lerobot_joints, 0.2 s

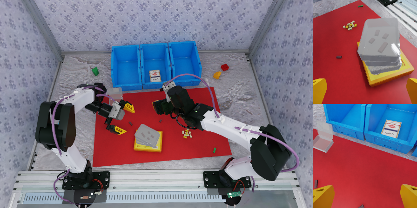R joints 45 80 52 -9 10 12, 310 -37 168, 68 43 -59, 49 -87 -7, 73. L joints -10 99 61 -65 61 116, 232 125 114, -24 -84 -48, -92 35 -15, 91. Camera -169 -5 950, 50 0 -86, -1 -100 -1
{"right_j1.pos": 44.5, "right_j2.pos": 79.7, "right_j3.pos": 52.3, "right_j4.pos": -9.0, "right_j5.pos": 10.2, "right_j6.pos": 12.3, "right_grip.pos": 78, "left_j1.pos": -9.8, "left_j2.pos": 99.0, "left_j3.pos": 60.7, "left_j4.pos": -65.0, "left_j5.pos": 60.5, "left_j6.pos": 115.7, "left_grip.pos": 97}

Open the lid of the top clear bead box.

{"right_j1.pos": 48.1, "right_j2.pos": 68.5, "right_j3.pos": 44.8, "right_j4.pos": -6.6, "right_j5.pos": 6.8, "right_j6.pos": 8.9, "right_grip.pos": 82, "left_j1.pos": -9.8, "left_j2.pos": 99.0, "left_j3.pos": 60.7, "left_j4.pos": -65.0, "left_j5.pos": 60.5, "left_j6.pos": 115.7, "left_grip.pos": 95}
